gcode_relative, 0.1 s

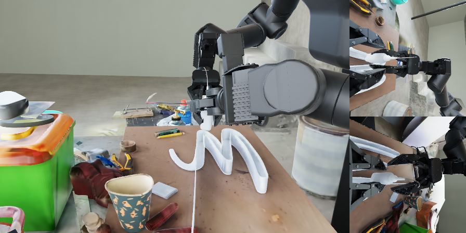R 275 -45 131, 4 85 -53, 100 -5 0, 29. L 272 -36 169, 12 -92 -37, -99 -12 0, 57. Camera 399 690 399, -6 -94 -33, -100 6 1

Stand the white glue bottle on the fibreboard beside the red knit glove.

T1 G91 G1 X0.0 Y0.0 Z0.0 A0.0 B0.0 C0.0 S18.4
T2 G91 G1 X0.2 Y-2.1 Z-0.8 A0.0 B0.0 C-0.2 S46.1
